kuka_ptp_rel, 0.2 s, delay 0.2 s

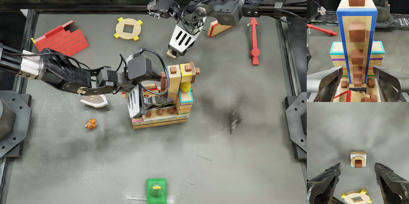R joints -32 21 9 -2 46 1, 245 -65 53, 12 21 -97, -86 51 1, 53. L joints 4 5 40 -8 -18 9, 57 -22 142, 12 -89 -43, -99 -13 -1, 50. Camera -267 12 839, 38 0 -92, 1 -100 0

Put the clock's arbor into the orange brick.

R: PTP_REL {A1 0.04, A2 0.07, A3 0.02, A4 -0.01, A5 -0.09, A6 0.04}
R: GRIP(53.7)
